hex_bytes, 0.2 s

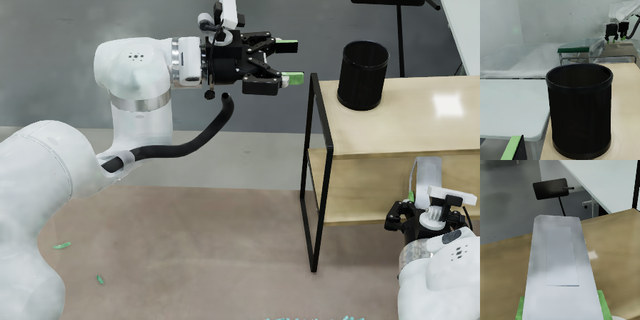R 334 853 739, 23 25 94, 97 0 -23, 46. L 105 646 876, 100 2 6, 6 -1 -100, 87. Camera 1075, 0 71 70, 100 0 0

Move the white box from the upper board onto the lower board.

8097E58D7800800800F02800800800800800800000
